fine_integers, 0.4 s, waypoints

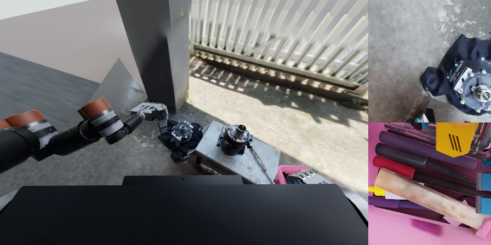R 234 -681 114, -33 -12 -94, -91 30 28, 72, tips -100 -54 143, -123 -145 145, -92 -157 142, -64 -173 138. L 520 116 400, -32 -3 -95, 90 31 -31, 110, tips -103 46 145, -138 176 141, -109 192 140, -76 202 139. Base. Camera 129 -2 952, 61 -1 -79, -1 -100 0
23350,-68059,11356,16771,-22366,-1485,7184,-9983,-5397,14259,-12263,-14506,14481,-9192,-15679,14151,-6430,-17259,13848,51980,11561,39974,-16830,-23371,3172,11009,-10259,4577,14455,-13802,17613,14073,-10880,19215,13964,-7605,20175,13866,0,0,0

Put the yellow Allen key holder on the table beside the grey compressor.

23220,-67946,11506,16778,-22391,-1476,7180,-9973,-5419,14248,-12278,-14528,14482,-9139,-15598,14140,-6428,-17255,13849,51969,11548,39946,-16839,-23374,3157,11243,-10239,4637,14435,-13807,17620,14071,-10860,19182,13972,-7611,20187,13864,1,0,6
